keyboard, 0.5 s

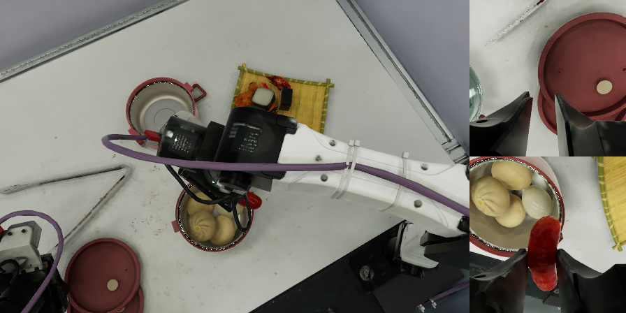R 1 614 115, -17 98 11, 59 1 81, 27. L -313 694 -52, -8 90 42, 98 -1 20, 24. Camera 775, 1 96 27, 100 -1 0

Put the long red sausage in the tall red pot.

R> a9 f11 s12 e6 x7 L> x1
